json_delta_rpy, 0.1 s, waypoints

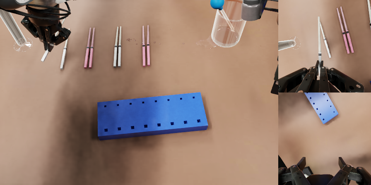R 331 -235 235, -27 -2 -96, 88 -41 -23, 88. L 532 306 91, -1 21 -98, -26 -95 -20, 6. Camera 6 0 706, 52 6 -85, 5 -100 -5

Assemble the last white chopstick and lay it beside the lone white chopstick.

{"right": {"position": {"x": -3.5, "y": -10.2, "z": 4.0}, "rotation": {"roll": 0.0, "pitch": -4.5, "yaw": -2.3}}, "left": {"position": {"x": 25.2, "y": -3.9, "z": -25.0}, "rotation": {"roll": -4.0, "pitch": 4.9, "yaw": 7.4}, "grip": 0.00}}
